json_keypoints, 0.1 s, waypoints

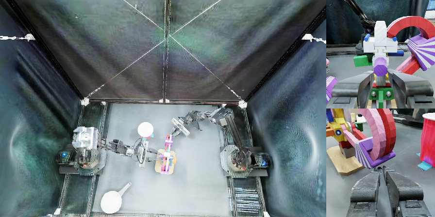R 145 -45 47, -72 69 -9, 70 72 -1, 0. L 1 22 135, -13 -99 -2, -99 13 0, 19. Camera -219 16 1240, 44 -1 -90, 1 -100 1
{"right": {"points": [231.3, -128.4, 58.4, 138.4, -52.6, 47.5, 152.3, -38.2, 47.3]}, "left": {"points": [16.0, 140.8, 137.7, -18.7, 24.3, 134.9, 20.4, 19.3, 134.9]}}

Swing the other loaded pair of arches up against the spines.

{"right": {"points": [223.5, -131.5, 71.6, 133.2, -52.5, 62.3, 147.5, -38.5, 62.4]}, "left": {"points": [14.1, 140.7, 137.4, -15.0, 23.5, 134.8, 12.7, 20.0, 134.9]}}
